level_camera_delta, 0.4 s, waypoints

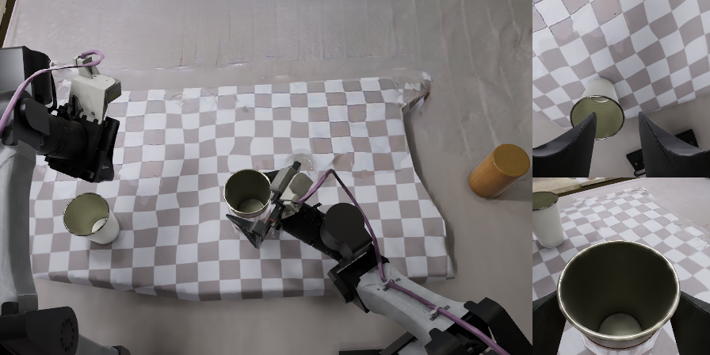R -49 728 282, -86 -2 51, 51 0 86, 86. L -289 666 309, 20 92 33, 92 -6 -38, 40. Camera 855, -2 92 40, 100 2 0

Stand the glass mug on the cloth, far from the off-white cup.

R501505498499500499501 L551483511499499504500
